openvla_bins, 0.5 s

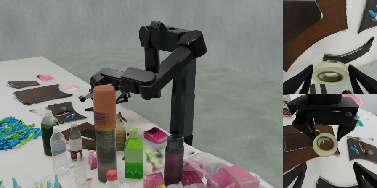R -164 20 1741, -80 58 -13, -53 -60 60, 85. L -236 65 1703, -7 75 66, -50 -60 63, 65. Base. Camera 800, 0 -94 -34

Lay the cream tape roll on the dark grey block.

127 131 127 127 129 129 218 127 125 133 131 126 125 137 128 128 128
